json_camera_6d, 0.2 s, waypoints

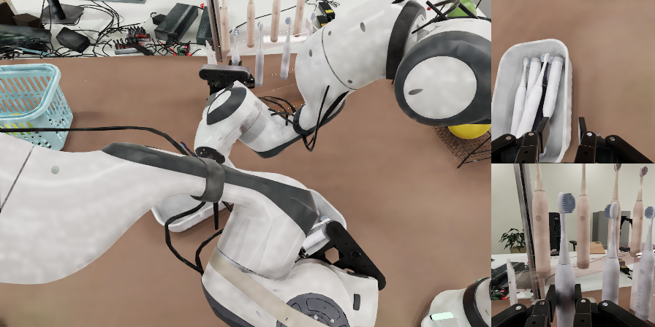R -30 -283 915, 14 -75 64, 99 10 -10, 23. L 134 211 637, 20 15 97, 59 77 -24, 39. Camera 769, 0 -59 -80
{"right": {"position": [-0.030, -0.283, 0.915], "rotation": [-0.011, -0.649, -0.761, 0.990, 0.098, -0.098], "gripper": 0.023}, "left": {"position": [0.134, 0.211, 0.637], "rotation": [0.779, -0.623, -0.069, 0.593, 0.768, -0.241], "gripper": 0.039}}

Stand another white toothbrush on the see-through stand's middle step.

{"right": {"position": [-0.032, -0.278, 0.924], "rotation": [-0.009, -0.646, -0.763, 0.990, 0.102, -0.098], "gripper": 0.000}, "left": {"position": [0.135, 0.211, 0.637], "rotation": [0.779, -0.623, -0.070, 0.591, 0.768, -0.247], "gripper": 0.039}}
